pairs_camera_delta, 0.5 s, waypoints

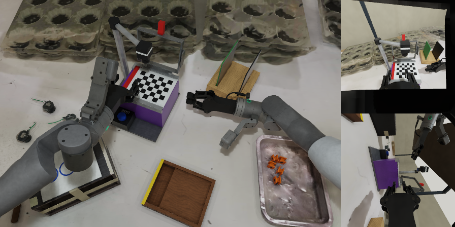R 60 -46 771, -97 -21 12, 0 -51 -86, 25. L -122 -88 677, 25 -62 75, 96 28 -9, 49. Camera 752, 0 -51 -86

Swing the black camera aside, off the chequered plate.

R: position x=+0 y=+1 z=+0 rotation rx=+0.1 ry=+0.0 rz=+0.0 grip=+1 | L: position x=+52 y=-49 z=+1 rotation rx=+15.3 ry=+1.7 rz=-10.9 grip=-5
